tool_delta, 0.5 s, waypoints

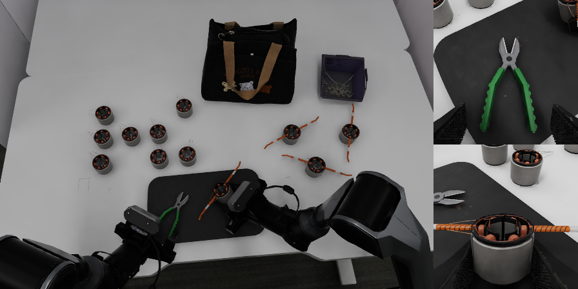R 7 869 285, -72 48 51, 58 1 82, 46. L -143 856 202, 33 72 60, 88 0 -48, 72. Camera 897, -1 90 44, 100 1 0

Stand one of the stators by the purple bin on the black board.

R490500502500500500455 L500500500500500500499
